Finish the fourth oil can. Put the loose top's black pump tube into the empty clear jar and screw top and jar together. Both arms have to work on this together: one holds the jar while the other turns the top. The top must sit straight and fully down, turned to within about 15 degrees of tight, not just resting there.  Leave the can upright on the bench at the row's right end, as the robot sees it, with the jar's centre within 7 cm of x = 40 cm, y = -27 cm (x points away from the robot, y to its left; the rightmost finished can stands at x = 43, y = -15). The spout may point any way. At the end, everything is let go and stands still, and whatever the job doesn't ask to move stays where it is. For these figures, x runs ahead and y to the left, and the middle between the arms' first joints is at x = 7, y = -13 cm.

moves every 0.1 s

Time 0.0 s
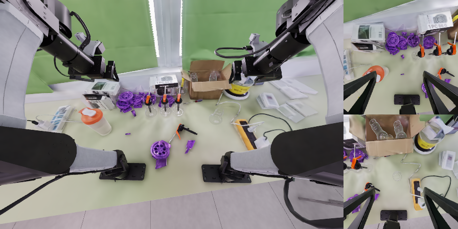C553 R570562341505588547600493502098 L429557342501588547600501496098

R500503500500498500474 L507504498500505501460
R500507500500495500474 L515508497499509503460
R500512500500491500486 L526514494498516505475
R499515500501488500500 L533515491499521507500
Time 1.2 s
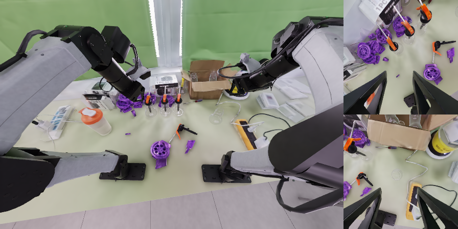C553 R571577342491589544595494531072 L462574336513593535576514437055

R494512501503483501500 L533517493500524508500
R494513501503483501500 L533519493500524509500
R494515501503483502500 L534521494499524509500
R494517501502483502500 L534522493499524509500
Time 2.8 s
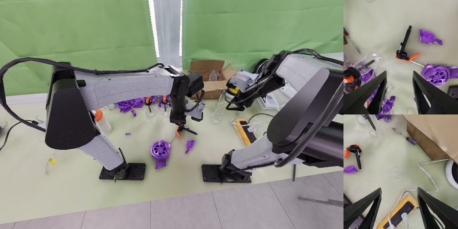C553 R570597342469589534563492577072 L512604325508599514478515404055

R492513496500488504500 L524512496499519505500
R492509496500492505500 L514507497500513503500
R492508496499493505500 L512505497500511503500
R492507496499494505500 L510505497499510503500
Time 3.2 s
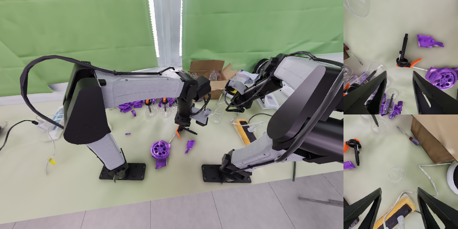C553 R569599343467588533557491582072 L517607324507599513465515407055

R492507496499494505500 L510506497499509504500
R492507495498494505500 L509507496498508504500
R492507495498495505500 L507505496499508504500
R492507495498495505500 L507504497499507503500
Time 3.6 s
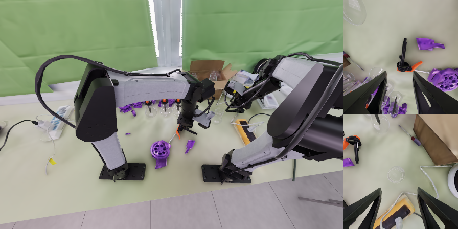C553 R569601343466588532553491584072 L521610323506599512459513410055

R492506494498496505500 L506504496499507503500
R492506494498496506500 L506505497499507503500
R492505494498497506500 L504503497499505503500
R492504494497498506500 L503502498499504502500
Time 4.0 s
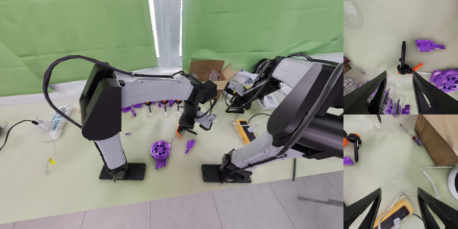C553 R570602343465588531551490585072 L523611322505599511454512412055

R491503494497498506500 L501500498499502502500
R491503494497498506500
R491503494498499506500
R492502494498499505500 L499500498499502502500
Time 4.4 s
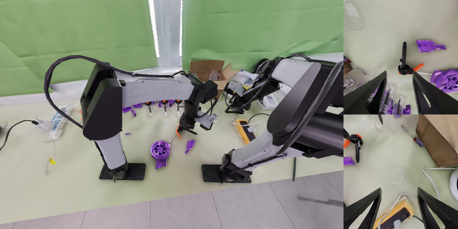C553 R569602342462588530550492586072 L523611323506599511453513412055

R494501495498500504500 L498501497499501502500
R496500497 L497501497499501502500
R498500498 L497501498
L498500499
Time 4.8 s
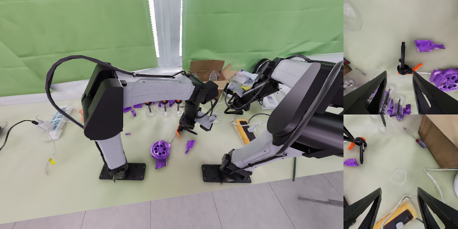C553 R567602341460587529550494586072 L523611322504599511452511413055

hold
hold
hold
hold
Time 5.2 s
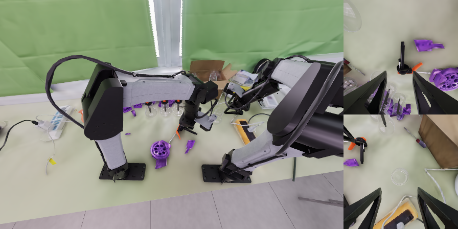C553 R567602341460587529550495586072 L523611322504599510452511413055

R499509500500500499500 L504508498500500500476
R497517500 L509516495499500500476
R494525504 L513527493499501500487
R494525510502500497500 L514532492
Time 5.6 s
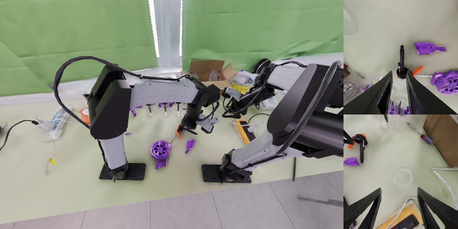C553 R565608339458587526550498586072 L525615321503599510450510414031

R493523514503500497500 L512531493
R497515513503501497500 L509522496
R499513513502501497500 L507518500
R500511512502501497500 L504517501501498498500
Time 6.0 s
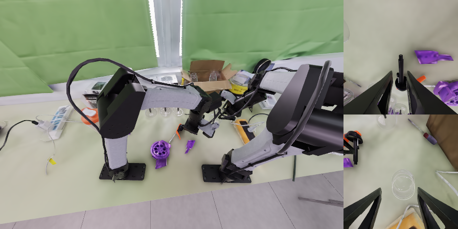C553 R563614341458587527549497587072 L528622319503599510449510415031

R498512510502501497500 L502519500
R498512508501501497500 L500518500
R499509508501501497500 L501516500
R500508509502501497500 L501514500
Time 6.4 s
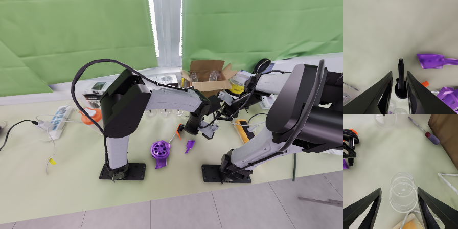C553 R562617342458587527549497587072 L528626320504599510449511415031

R500509508501501497500 L500514500
R499509507501501497500 L499515499
R500507507501501497500 L499513499
R501505506501501497500 L499510499
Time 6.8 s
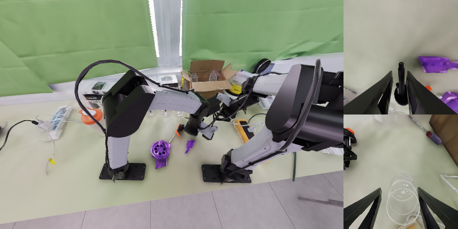C553 R561619343459587527549496587072 L529628320504599510449511415031

R502503505501501497500 L499507499
R502502505501501497500 L498506499
R502502504 L497506498
R502502504 L498505498
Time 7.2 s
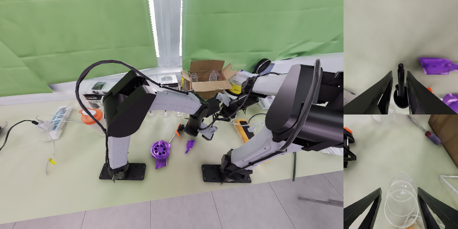C553 R561619344459587528550495587072 L528629320504599510450511414031

R502501503 L499503499
R502501502
hold
hold
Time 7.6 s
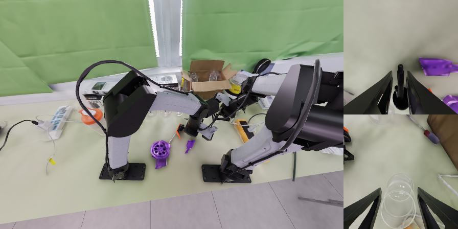C553 R561620344461588529550494586072 L528630320504599510451511414031

hold
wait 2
R500500500500500501495 L499500500500500501495
R499500500500500500495 L499500500500500501495
R499500500500500500490 L499500500500500500490
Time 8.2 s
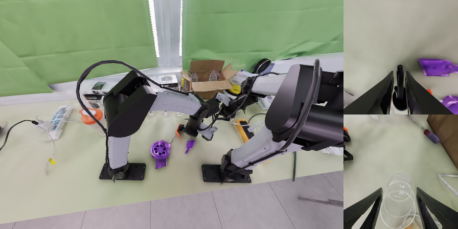C553 R561620344461588529550494586066 L528630320504599510451511414025

R500500500500500500490 L500499500499500500490
R500500500500500500490 L500499500499500500490
R500500500500500500490 L500499500500500500491
R500500500500500500490 L500499501500500500492
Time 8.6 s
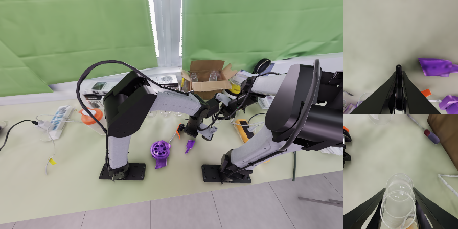C553 R561620344461588528550494586051 L528630320504599510451511414012

R500500500500500500490 L500499501500500500494
R500500500500500500490 L500499501500500500495
R500500500500500500490 L500499501500500500495
R500500500500500500495 L500499501500500500505
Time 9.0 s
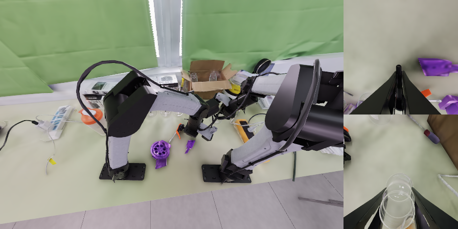C553 R561620344461588528550494586048 L528630319503599510451510414011

R500500500500500500495
R500500500500500500495
R500500500500500500505
hold
hold
L502499500
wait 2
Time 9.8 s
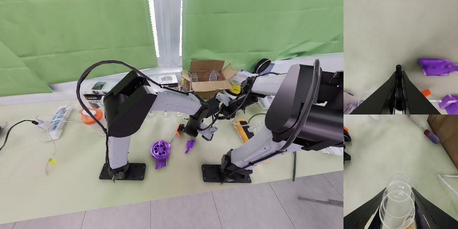C553 R561620344461588528550494586048 L528630320503599510451510414011

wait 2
R499497500 L500489500500499500500
R499494499 L500477500499498500500
R497491499500497500500 L499464500498493499500
R495487498500495500500 L496455499496488499500
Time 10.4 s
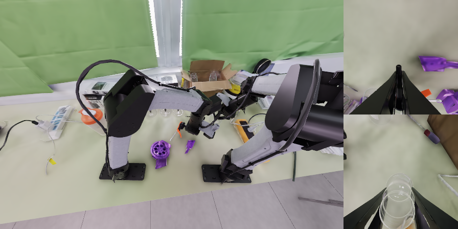C553 R561620344461588528550495587048 L530625320503600510452510413011

R494486498500494500500 L493456496495487499500
R491484499501492500500 L479457494494484498500
R488484499502489500500 L467461493493481498500
R487485499502489500500 L463466492493482499500
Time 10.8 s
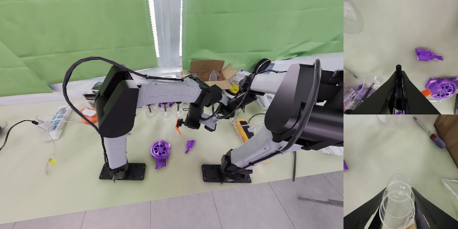C553 R558618343459588523544497590048 L525613321503600506466507406011

R484487499503488500500 L458477490492481499500
R481488498503488500500 L454487488491481499500
R481489498503489500500 L456493487491483499500
R479489497503489500500 L457492489492482498500
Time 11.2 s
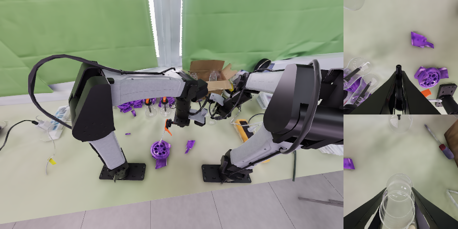C553 R552618341456588518534498594048 L511610321502600500483500401011

R478489497503488500500 L459491490492481497500
R481489497504490500500 L465492490493483497500
R478489495504489500500 L463492491492482497500
R476489494504488500500 L461493490492481497500
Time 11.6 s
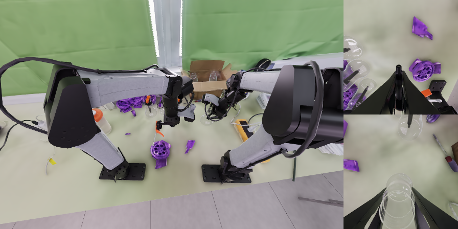C553 R545617340455588514524497597048 L499609321503600495501494400011

R478490494503490501500 L467495490493484497500
R476492492502489501500 L465494489492483497500
R473493491502489501500 L464495489492481497500
R477493492502490501500 L471496489492485497500
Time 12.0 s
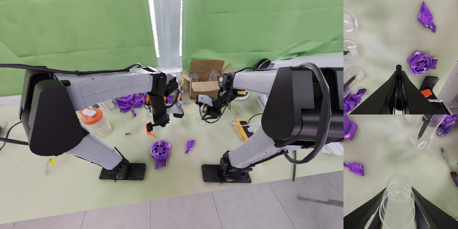C553 R536617338454588509512496599048 L487608321506599490520488403011

R474493491502490501500 L468496489492483497500
R471492492502490501500 L467496489491482497500
R463492490502487501500 L461497488490478497500
R459492490502487501500 L460496488490476497500
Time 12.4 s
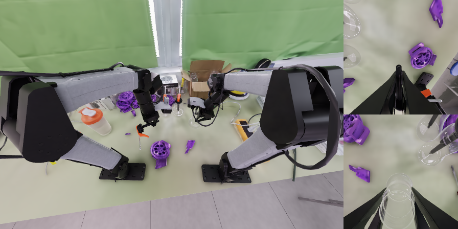C553 R526617334453588502498497600048 L474607322510598485540482410011

R459492492503488501500 L463496487490477497500
R459492494503489501500 L466496487489477496500
R458492496503489502500 L469497487489478496500
R457492498503489502500 L471497487489478496500
